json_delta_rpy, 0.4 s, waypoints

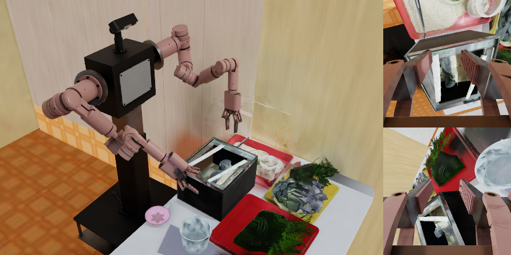R 583 -258 278, 66 33 -68, -43 -57 -70, 44. L 488 175 283, 12 -16 -98, 97 -21 15, 45. Camera 1201 -1240 1365, -46 69 -56, 83 56 0

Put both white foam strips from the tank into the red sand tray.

{"right": {"position": {"x": -12.6, "y": 65.9, "z": -10.0}, "rotation": {"roll": 14.4, "pitch": 23.0, "yaw": -12.0}, "grip": 0.55}, "left": {"position": {"x": -36.2, "y": -74.9, "z": -34.7}, "rotation": {"roll": -2.5, "pitch": 9.5, "yaw": -2.2}, "grip": 0.56}}
